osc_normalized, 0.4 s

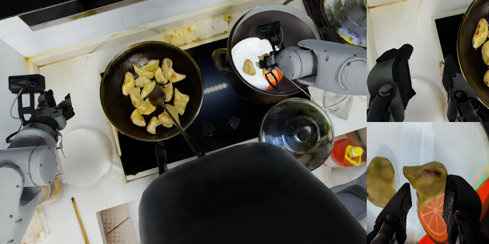R 465 -371 96, 41 0 -91, 0 -100 -1, 34. L 465 268 293, 73 -16 -67, -21 -98 0, 29. Camera 185 17 995, 18 -5 -98, -30 -96 0

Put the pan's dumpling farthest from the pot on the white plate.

[0.002, -0.003, 0.001, -0.001, -0.009, -0.001, 0.21, 0.000, 0.000, 0.000, 0.000, 0.000, 0.000, 0.51]
